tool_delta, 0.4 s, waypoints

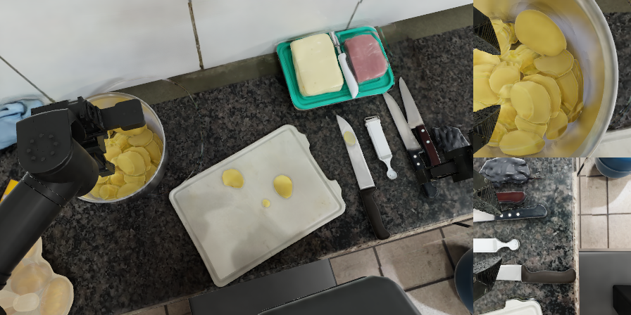R 416 797 140, 0 100 0, -97 0 -25, 55. L -297 864 203, -1 100 1, 27 1 -96, 65. Camera 958, 0 98 22, 100 0 0

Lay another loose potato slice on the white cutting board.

R500500500500500500501 L497500514499500500501
